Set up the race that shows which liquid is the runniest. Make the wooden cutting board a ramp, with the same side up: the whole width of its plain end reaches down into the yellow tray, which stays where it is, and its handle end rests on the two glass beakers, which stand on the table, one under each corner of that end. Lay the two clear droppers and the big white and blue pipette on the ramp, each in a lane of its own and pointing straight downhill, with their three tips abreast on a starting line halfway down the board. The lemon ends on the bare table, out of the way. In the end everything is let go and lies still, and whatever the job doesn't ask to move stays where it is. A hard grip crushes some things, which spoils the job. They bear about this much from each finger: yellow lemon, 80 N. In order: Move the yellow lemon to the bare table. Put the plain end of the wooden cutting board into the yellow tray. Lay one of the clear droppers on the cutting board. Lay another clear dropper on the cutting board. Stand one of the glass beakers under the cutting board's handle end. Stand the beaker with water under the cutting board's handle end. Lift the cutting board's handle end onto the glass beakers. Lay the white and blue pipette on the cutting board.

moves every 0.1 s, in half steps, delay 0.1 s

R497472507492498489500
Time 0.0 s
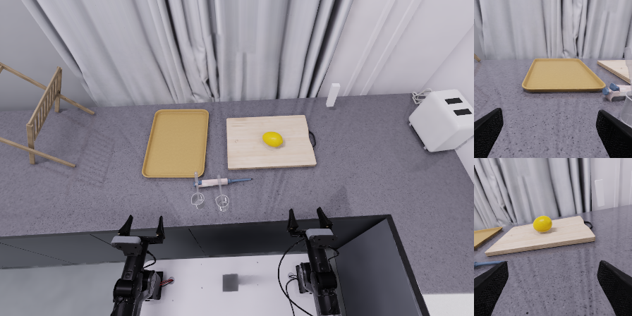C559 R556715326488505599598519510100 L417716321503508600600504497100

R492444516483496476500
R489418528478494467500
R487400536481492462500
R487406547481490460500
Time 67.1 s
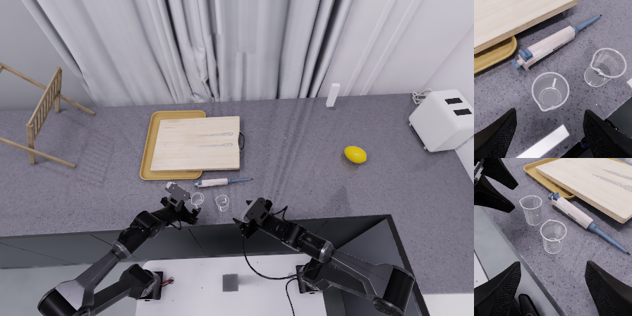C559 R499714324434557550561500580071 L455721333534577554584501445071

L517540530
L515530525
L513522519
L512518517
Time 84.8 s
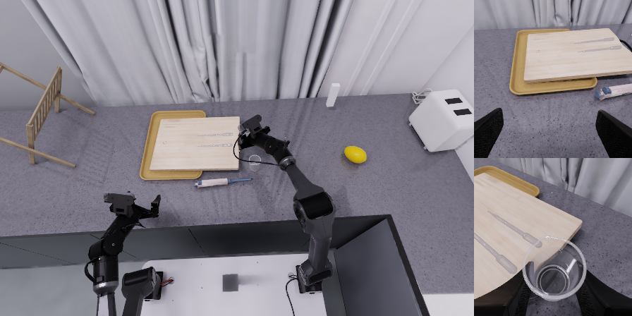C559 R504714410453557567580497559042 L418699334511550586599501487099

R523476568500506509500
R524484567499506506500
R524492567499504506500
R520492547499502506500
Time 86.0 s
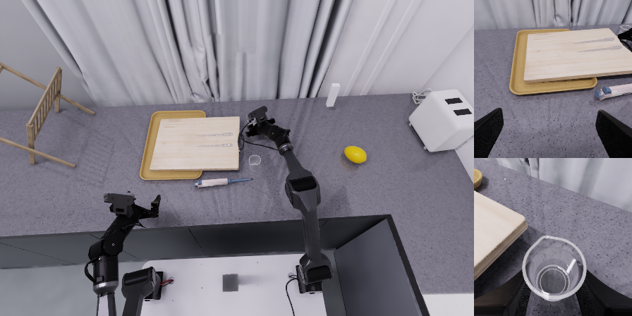C559 R513733436458559568584498554042 L418699334511550586599501487099

R498460504506498510500
R498466499505498509500
R497472496504498506500
R496470494502498505500
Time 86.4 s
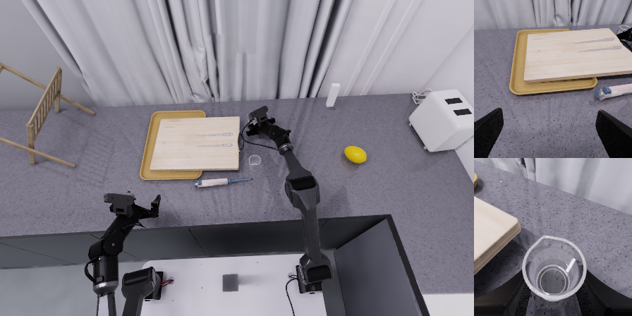C559 R514734438457557570584498553042 L418699334511550586599501487099

R496476494501496507500
R495482491499496506500
R495486491500496504500
R495488491499496506500
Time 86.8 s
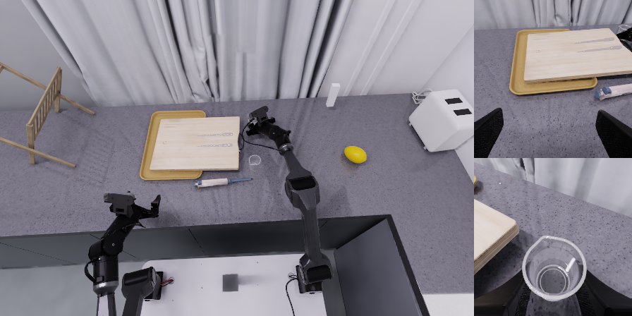C559 R514734439457556571585498553042 L418699334511550586599501487099

R496488489497496505500
R495488487497496505500
R496488485496496505500
R496488485496496505500
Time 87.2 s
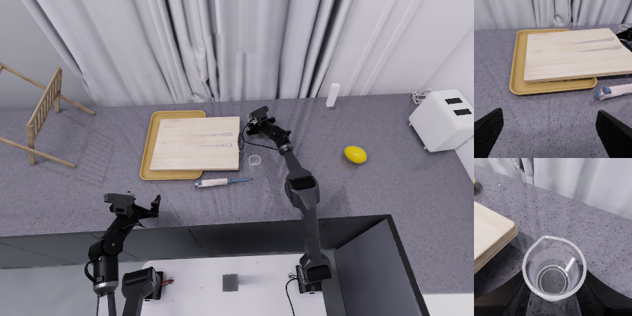C559 R514733440457555572585497553042 L418699334511550586599501487099

R494488484496496505536
R494490484496496505536
R494482490498496504522
R495468497
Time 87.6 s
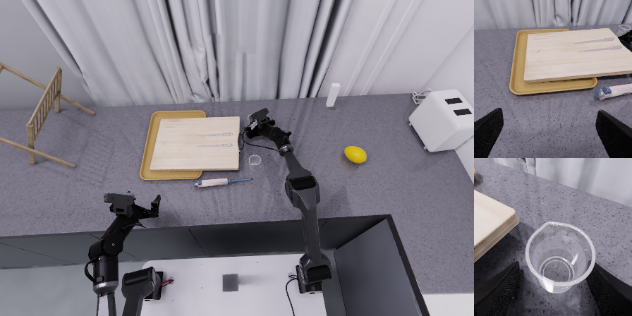C559 R514737438456558569584500554075 L418699334511550586599501487099

R497466501
R498470504
R500478504
R499490502
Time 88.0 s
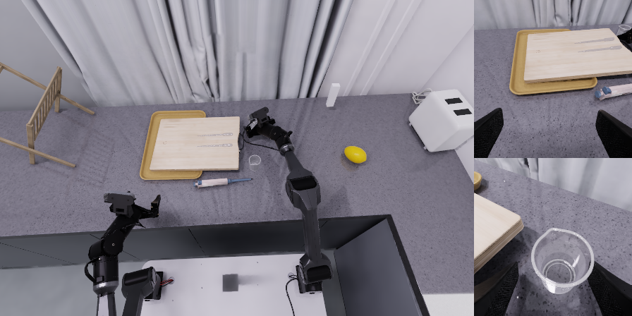C559 R513734437455556569584500555077 L418699334511550586599501487099

hold
hold
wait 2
R517474473
R536448444
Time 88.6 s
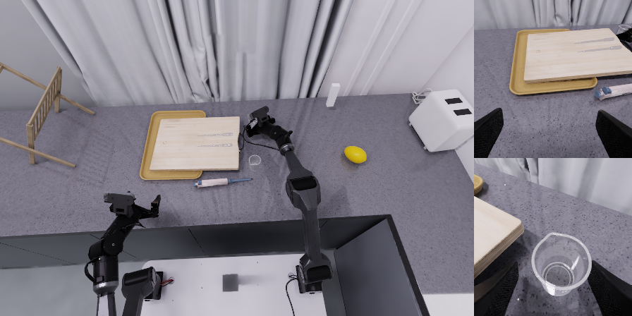C559 R514733437454556569584500555077 L418699334511550586599501487099

R544432426499504497500
R546428422497508496500
R514456438491520496495
R487490454484530492495
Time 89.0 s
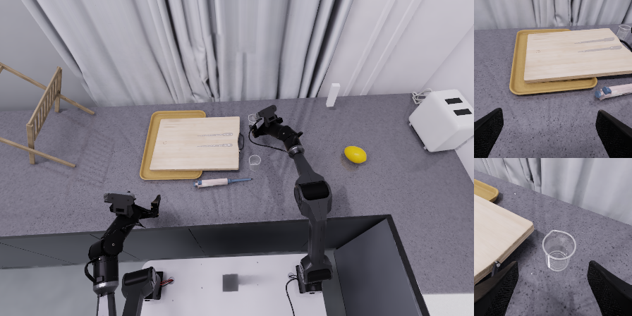C559 R520718426456555571585500553076 L418699334511550586599501487099

R467514467479538488492
R453526469477538487492
R455520474480540486492
R459508478485542486492
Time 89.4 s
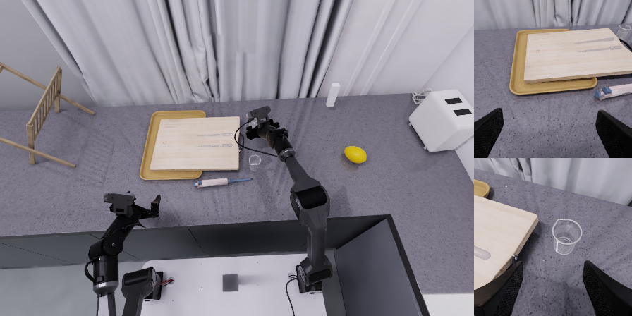C559 R515716419474566570594500535065 L418699334511550586599501487099

R463510480485540484492
R468524483486536482492
R478532490488528483492
R487538494491522482492
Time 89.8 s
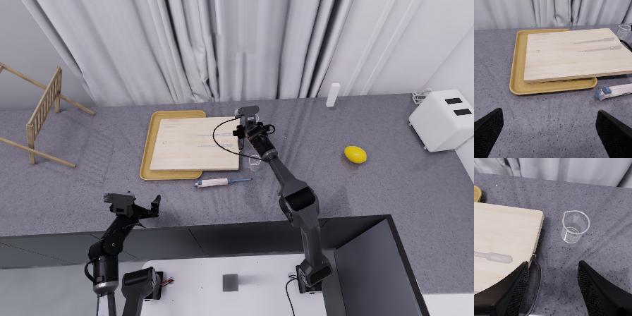C559 R507713414491573568599498515052 L418699334511550586599501487099

R493538497493516483492
R498536499495514482492
R500534500495512482492
R502532501497512483492
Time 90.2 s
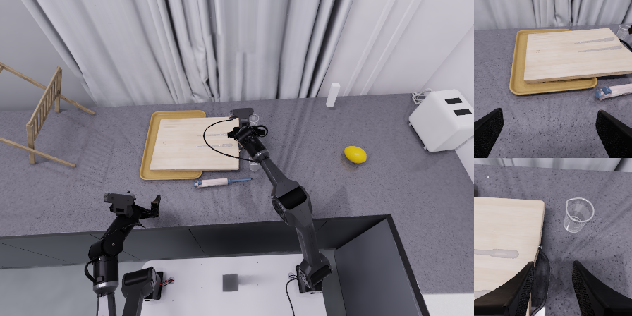C559 R505716412499576565600497506040 L418699334511550586599501487099

R500532500497512483492
R502532501498510481492
R507528503500508482492
R510524507500504482492
